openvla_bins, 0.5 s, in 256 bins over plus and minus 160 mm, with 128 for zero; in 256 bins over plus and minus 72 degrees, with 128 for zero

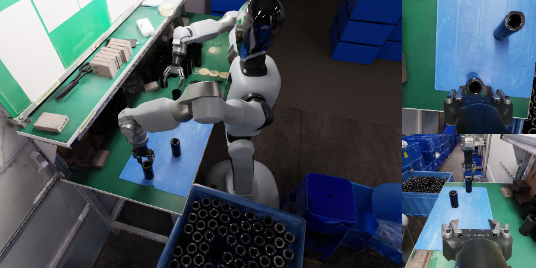R -161 -250 1350, -21 98 -6, -97 -20 17, 75. L -254 142 1165, 0 64 77, 98 16 -14, 46. Camera 1093, 0 -64 -77

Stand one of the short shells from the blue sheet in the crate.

125 145 102 128 128 128 190 154 121 84 128 128 128 76
